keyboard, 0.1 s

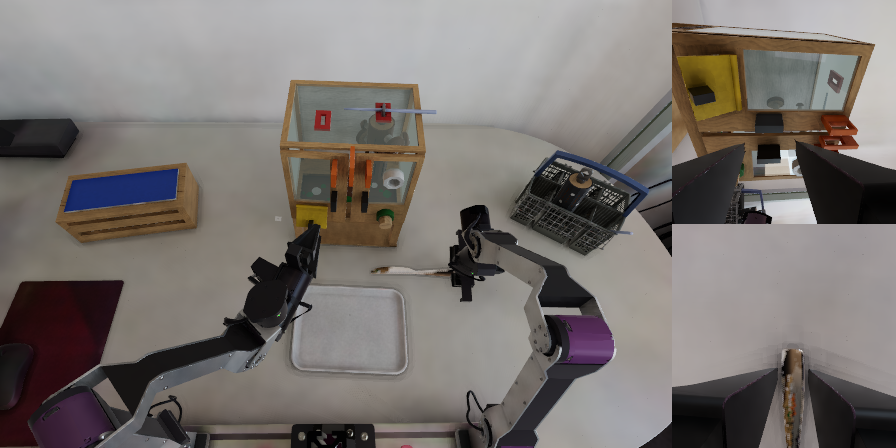R 302 831 369, 1 98 21, -4 21 -98, 26. L -33 612 349, 39 0 92, 0 -100 0, 45. Camera 848, 1 85 52, 100 -1 0

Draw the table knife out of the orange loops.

R> r3 w1 z30 L> d3 w6 z10
